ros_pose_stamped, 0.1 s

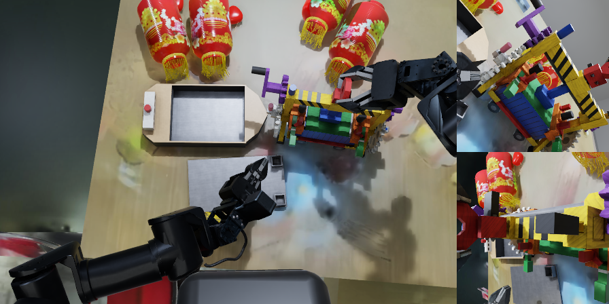R 505 -223 271, 15 70 -70, -98 18 -3, 50. L 378 -54 129, 80 -48 -36, -59 -69 -41, 0. Camera 155 20 1162, 24 0 -97, 0 -100 0
right_pose: {position: {x: 0.5045, y: -0.2232, z: 0.2712}, orientation: {x: -0.597, y: 0.703, z: 0.236, w: 0.306}}
right_gripper: {position: 0.0500}
left_pose: {position: {x: 0.3780, y: -0.0540, z: 0.1294}, orientation: {x: 0.726, y: -0.391, z: 0.565, w: 0.023}}
left_gripper: {position: 0.0000}

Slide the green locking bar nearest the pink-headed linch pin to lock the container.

right_pose: {position: {x: 0.5025, y: -0.2246, z: 0.2634}, orientation: {x: -0.596, y: 0.708, z: 0.235, w: 0.298}}
right_gripper: {position: 0.0078}
left_pose: {position: {x: 0.3848, y: -0.0864, z: 0.1138}, orientation: {x: 0.720, y: -0.372, z: 0.585, w: 0.005}}
